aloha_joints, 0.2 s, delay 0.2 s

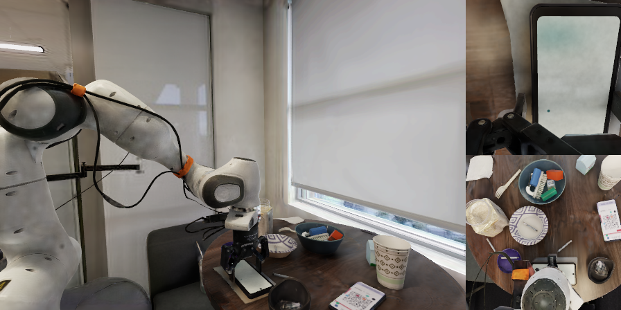R joints -10 -9 10 -138 2 130 88, 472 1 12, 0 0 -100, 100 2 0, 87. Camera 163 -556 411, 44 90 -7, 90 -44 -2
[-0.176, -0.151, 0.175, -2.413, 0.029, 2.267, 1.542, 1.00]

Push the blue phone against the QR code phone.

[-0.176, -0.131, 0.176, -2.403, 0.024, 2.272, 1.544, 1.00]
